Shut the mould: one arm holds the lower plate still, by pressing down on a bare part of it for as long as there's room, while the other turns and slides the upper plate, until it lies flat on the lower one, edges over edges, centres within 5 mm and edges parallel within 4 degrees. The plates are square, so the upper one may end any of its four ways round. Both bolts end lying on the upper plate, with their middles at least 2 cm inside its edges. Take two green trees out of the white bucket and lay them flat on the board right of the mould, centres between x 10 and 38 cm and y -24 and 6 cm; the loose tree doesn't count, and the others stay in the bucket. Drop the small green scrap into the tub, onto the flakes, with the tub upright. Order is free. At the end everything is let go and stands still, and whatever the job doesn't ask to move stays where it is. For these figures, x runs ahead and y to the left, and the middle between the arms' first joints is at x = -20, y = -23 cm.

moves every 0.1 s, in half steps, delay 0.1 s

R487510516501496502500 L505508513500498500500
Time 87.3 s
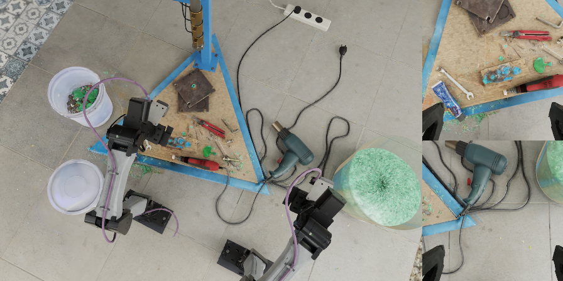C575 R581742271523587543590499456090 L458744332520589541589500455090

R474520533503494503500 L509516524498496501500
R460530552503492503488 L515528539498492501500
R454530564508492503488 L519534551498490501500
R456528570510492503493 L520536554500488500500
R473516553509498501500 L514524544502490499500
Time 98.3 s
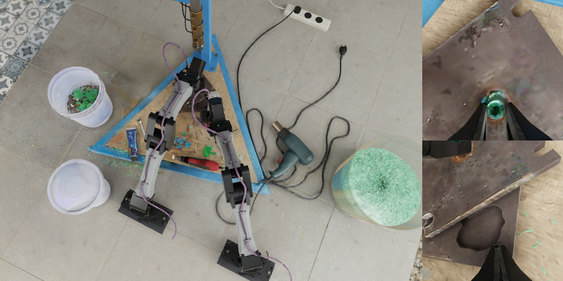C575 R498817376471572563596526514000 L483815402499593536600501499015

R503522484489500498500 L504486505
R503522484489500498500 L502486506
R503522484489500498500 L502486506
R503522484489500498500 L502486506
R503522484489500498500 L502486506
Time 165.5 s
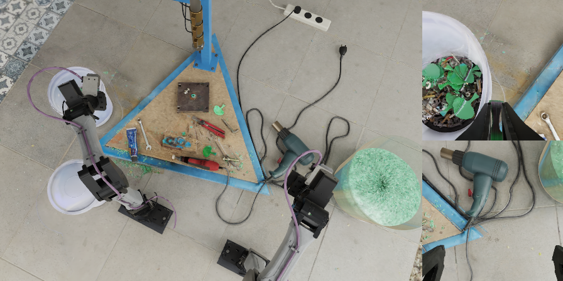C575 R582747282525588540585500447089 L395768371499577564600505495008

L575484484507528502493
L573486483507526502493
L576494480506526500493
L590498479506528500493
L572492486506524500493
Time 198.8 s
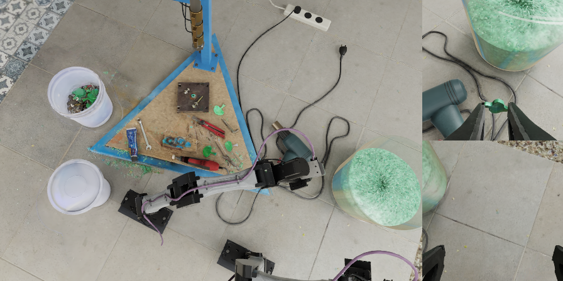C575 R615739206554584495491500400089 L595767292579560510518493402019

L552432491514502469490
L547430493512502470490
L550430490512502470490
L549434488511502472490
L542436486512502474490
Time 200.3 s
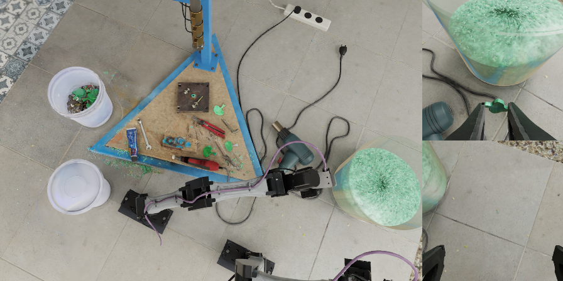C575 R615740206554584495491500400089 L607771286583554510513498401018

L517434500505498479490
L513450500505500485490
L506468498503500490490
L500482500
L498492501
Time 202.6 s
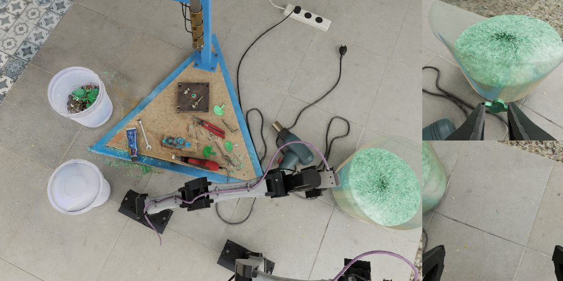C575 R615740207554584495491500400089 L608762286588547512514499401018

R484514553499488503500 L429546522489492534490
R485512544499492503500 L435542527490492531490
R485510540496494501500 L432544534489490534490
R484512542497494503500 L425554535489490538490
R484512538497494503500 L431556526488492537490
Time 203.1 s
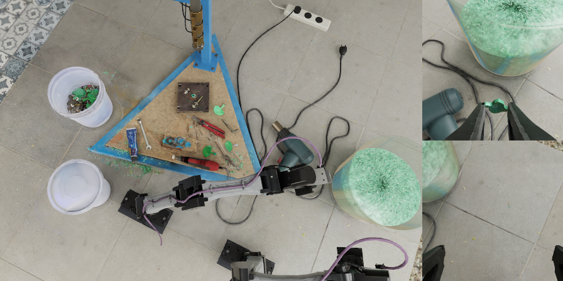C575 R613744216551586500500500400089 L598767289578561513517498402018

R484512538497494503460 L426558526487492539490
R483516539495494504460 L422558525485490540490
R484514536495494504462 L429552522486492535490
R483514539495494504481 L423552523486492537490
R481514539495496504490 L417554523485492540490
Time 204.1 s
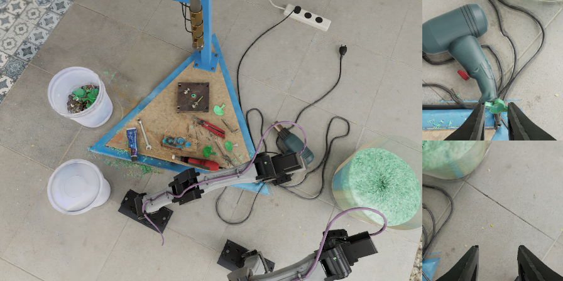C575 R606751235544589507515500401032 L573782299545588511528498404018

R489518538495496504500 L417556518484492542490
R490518536495496504500 L425552516484492538490
R490520540495494504500 L422560519485492540490
R490522540495494504500 L415574517483492547490
R491520538495494504500 L424574514485494544490
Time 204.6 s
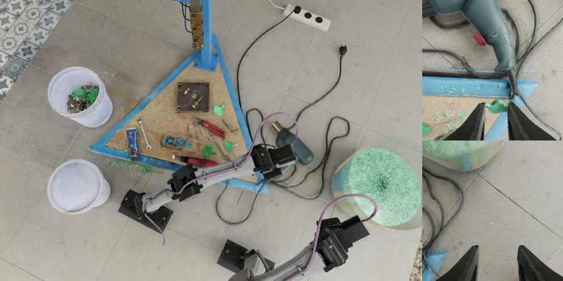C575 R603754244541591509522500402032 L561786304529595508534498406018

R490522542495494504500 L418582516483494547490
R489524545495494504500 L412588516483492551490
R491520538495494504500 L422578514485494546490
R490522542495494504500 L426588513483494547490
R489524549495492504500 L427594510483496547490
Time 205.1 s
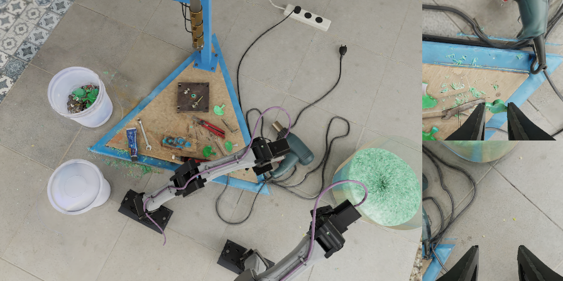C575 R600758253537592511529500404032 L550794307510600502539499408018

R483526558493490505500 L441606507485496544490
R484526555495490504500 L450608504486498542489
R490520542494494502500 L461598500487500535500
R493514537496496501500 L467580497489500528500
R500500500500500500500 L500500500500500500500
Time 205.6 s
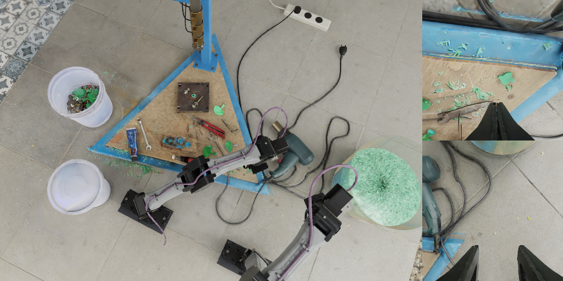C575 R597763263532594513536500407032 L545808309494600497540500408000

R500500500500500500500 L500500500500500500500
R499496498
R496498501 L490504497
R496498500 L486506497497500508500
R496498500 L483506496497500508500
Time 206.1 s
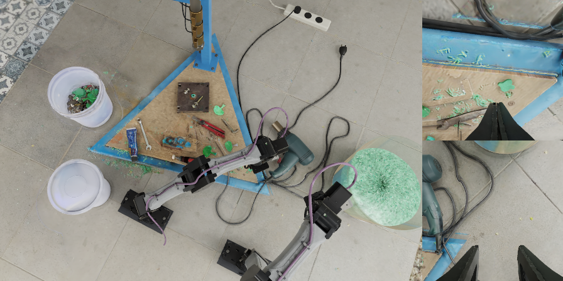C575 R597763264531594513536501407032 L547808310496600498540499408000

R496498500 L483506496497500508500
R496498500 L485506495497500508500
R497498497 L488506496498500505500
R497498497 L492506497
R497498497 L496506500
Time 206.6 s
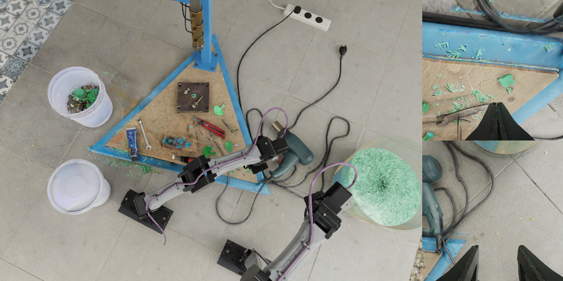C575 R597763264531594513536501407032 L545808309494600497540500408000

R497498497 L497504499
L498504501
L498504501
hold
hold
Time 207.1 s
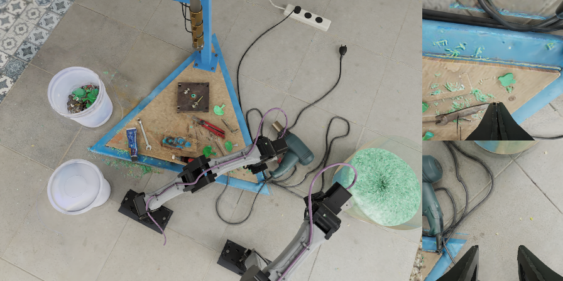C575 R597763264531594513536501407032 L545809309493600497540500408000

hold
hold
hold
R493504505498498501500 L493484503502496495500
R487508511498494501500 L481468505505492492500
R475514520497492503500 L467442510511486483500
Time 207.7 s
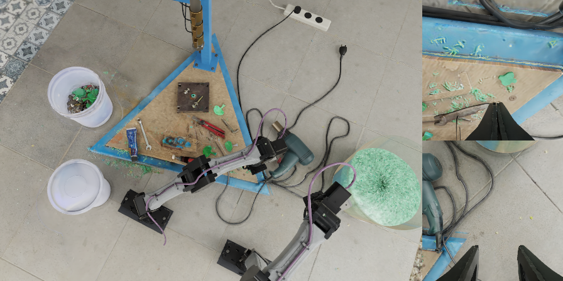C575 R596763264531594513537501407032 L543810308492600496540500408000

R471518524497490503500 L468414518515482473500
R474518523497492503500 L479412523517480470500
R474520521497492503500 L477420530518478474514
R474520523497492503500 L467436532516476479509
R477520524498494505500 L457450527514478486506
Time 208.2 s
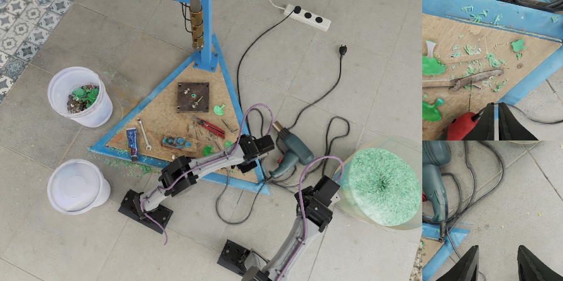C575 R589766268528595513545499411032 L533796309503600501548500412007

R476520528498494505500 L449446530515476488508
R475524529498494505500 L448442532517476487510
R473528531496492506500 L446442531515476488506
R470534533494492507500 L442442533515476488511
R469538537494492507500 L440444533515476488511
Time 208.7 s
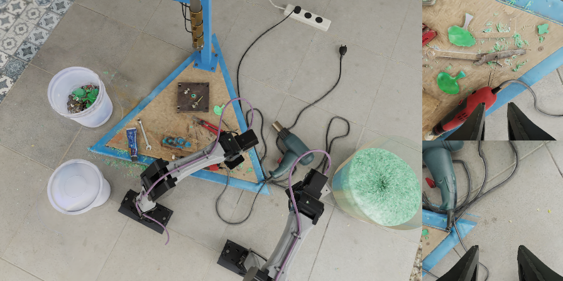C575 R583769273524596514552499415032 L521787313507599508559502419021

R467540538494492507500 L441448531514478491506
R464542539495490508500 L439446531514476491511
R459544543495490508500 L438446530514476491511
R457546544495490508500 L434450525512478493505
R452550548493490511500 L430448524512478493511
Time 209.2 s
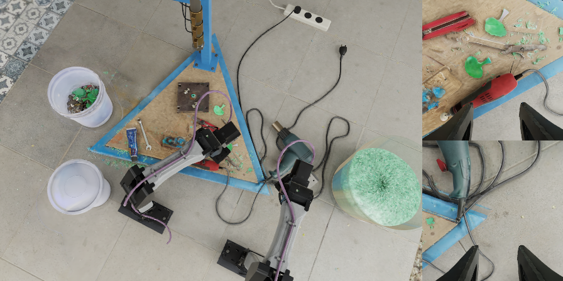C575 R574775280520597511560497420032 L508776318512598516570503429039

R450552549493490511500 L428448525511478496510
R452550548494490513500 L430450524511478496506
R448550549494490513500 L430452524511478496511
R448550549494490513500 L429452522511478496511
R446548550494490513500 L429452522509478496505
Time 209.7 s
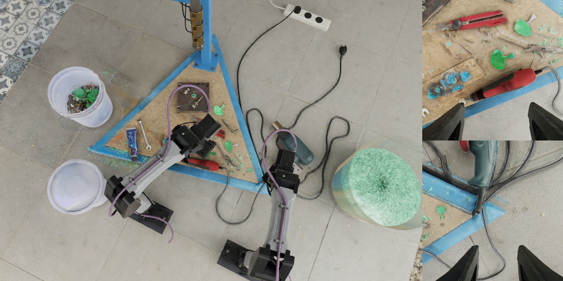C575 R564783287514599507568495427032 L494766323514596524579504439056

R448544554496490512500 L429452522509480496511
R447540558498488511500 L429450522511480496510
R449538558499490513500 L434446523513482495506
R451542553498492511500 L434440523514482492511
R456544549498494511500 L434436525514484492511
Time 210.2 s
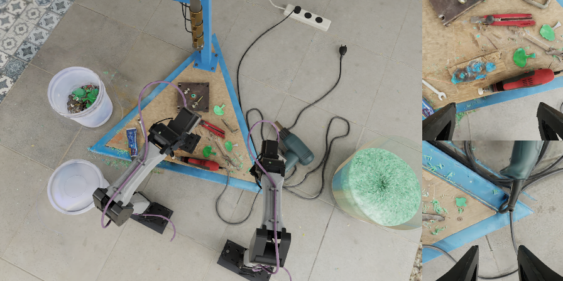C575 R554792295508600503576495435032 L479758327512595530588504452071

R461544543499496509500 L441440524512484493505
R470532535501498508500 L463454516511492494500
R479528529502500506500 L473462512509494495511
R484526525502502506500 L476466511507496495511
R485528523 L476462515508494493506
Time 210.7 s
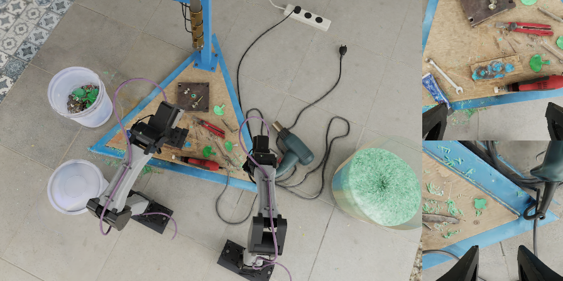C575 R548798300506600502578497438032 L467751330510593536592505462086

R486530518 L480464514508494493500
R487528516 L485468512508496493500
R488526513 L490470508508498493500
R488526509 L493472509509498495500
R488526509 L493470509509498495500
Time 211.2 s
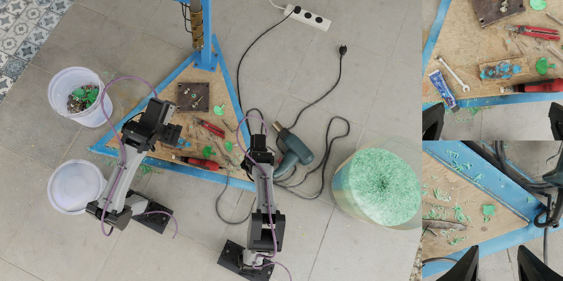C575 R547801302506600504578498438032 L462748331509592538594504466089

R489528506498502505500 L493470511509498495500
R489528506495502504500 L493472511508498493500
R491526504495502504500 L499478509508500493500
R492522501495502504500 L503480507507502495500
R494518500495502504500 L507482508507502495500
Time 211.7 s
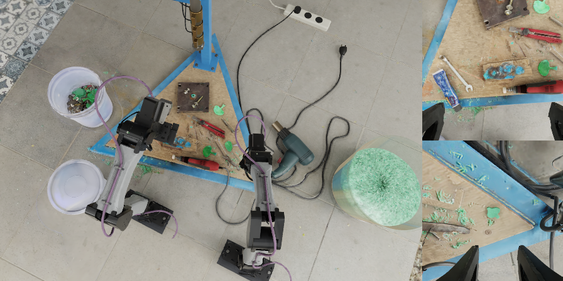C575 R546803303506600504578498438032 L460746332509592539595504468089

R496516500495502504500 L507482508507502495500
R496516500495502504500 L507482508507502495500
R496514500 L507482508507502495500
R496508501 L505484509507500495500
L505490507
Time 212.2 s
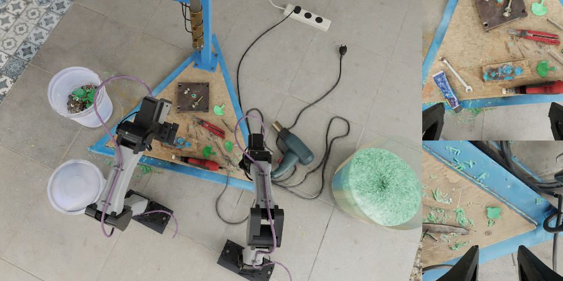C575 R545805303505600502578498437032 L460744332511591540595503468089

L502494506
L502496506
L501496504
R501498504 L501496504
R501498504
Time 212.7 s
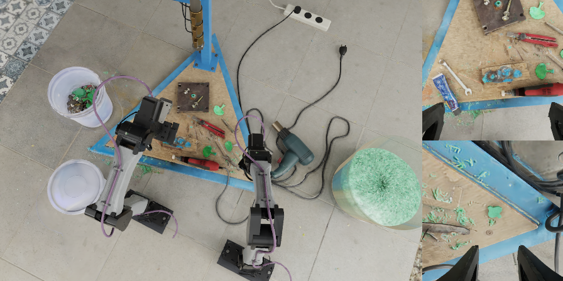C575 R545805303504600501578498437032 L461744333512590542595503467089

R501498504
hold
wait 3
R503512501
R503524503
R505542507502500499500
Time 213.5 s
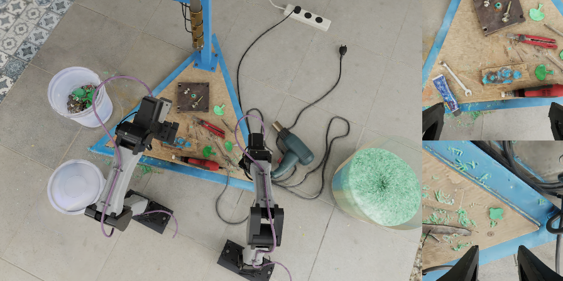C575 R545805304504600502578498437032 L461743333512590542595503468089

R505552507
R505554502
R504548499
R504540499
R505532496
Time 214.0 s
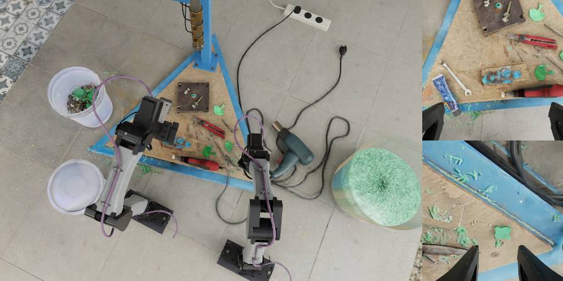C575 R545813306504600503578499437032 L461743333512590542595503468089

R503530492
R505528490
R504526488
R504526488
R503526486
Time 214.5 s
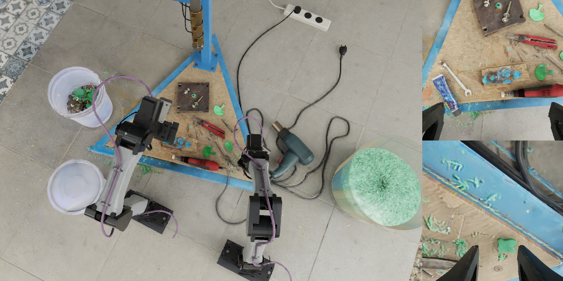C575 R545817307504600504578500437032 L461743333512590542595503468089

R503526484
R503520484
R503516484
R503512486
R503512484
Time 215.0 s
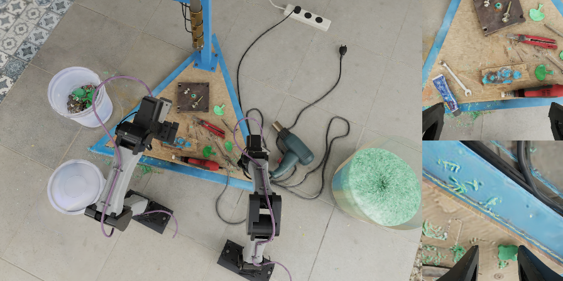C575 R545819307504600505578500437032 L461743333512590542595503468089

R504512483
R504512482
R503510486
R503506490
R504502494
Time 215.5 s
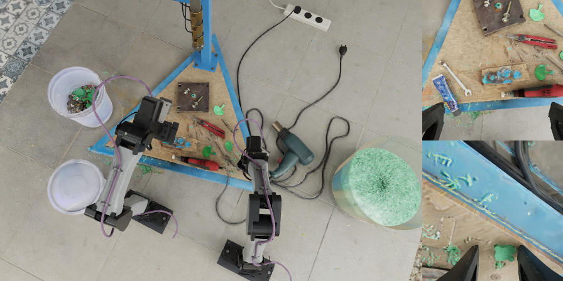C575 R545820306504600503578499437032 L461743333512590542595503468089

R503500497
hold
R503500497
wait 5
R502500499500502500469
R502500499500502500469
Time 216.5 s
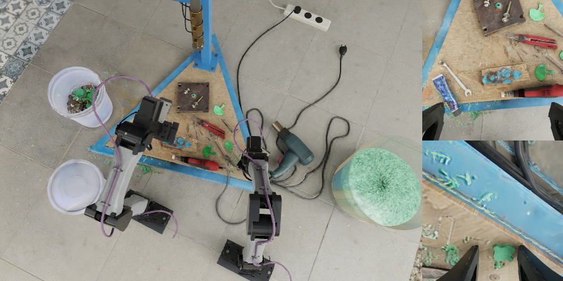C575 R545820306503600503578499437024 L461743333512590542595503468089

R502500499500502500485
R502500499500502500485
R501500497500502500485
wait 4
R501492497
R502482499
R501454497
R501428497
R504392505
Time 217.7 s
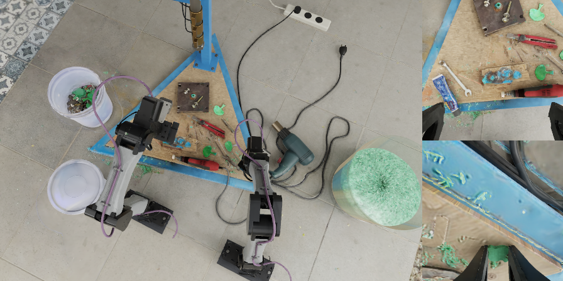C575 R546820304503600501577498437016 L461743333512590542595503468089

R507360519508498499490
R532350518513504495490
R553356504514506491490
R576368491512510487490
R586372489513510484490
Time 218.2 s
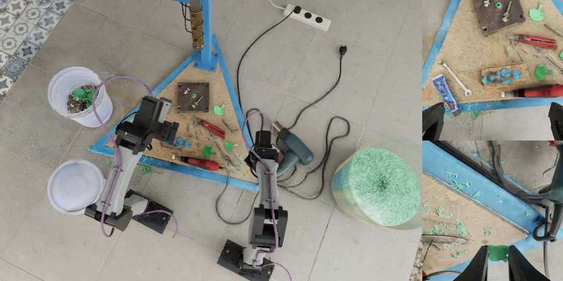C575 R552799306506600505574499433016 L461743333512590542595503468089

R590372494515510484490
R588368497517508483490
R590368496519508482490
R590370494518506480490
R594378488518506480490
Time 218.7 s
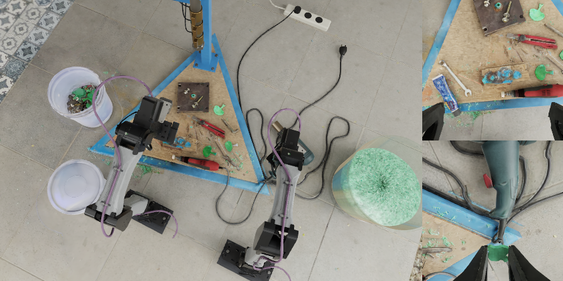C575 R572780304516598510566497425016 L461743333512590542595503468089

R595384486518506480490
R587400482517506483490
R579412483515504484490
R570422487514500486490
R568430487514500486490
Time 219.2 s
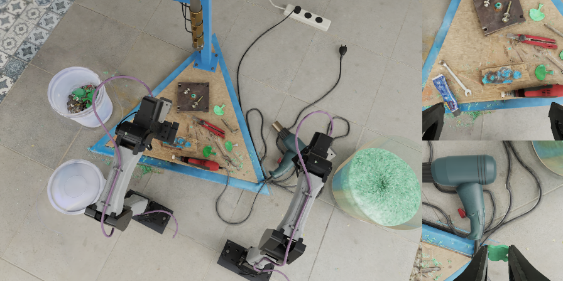C575 R592766299526596514559496419016 L461743333512590542595503468089

R572436488516500485490
R574446487515500488490
R577450490515500488490
R580450496517498487490
R578456498517498487490
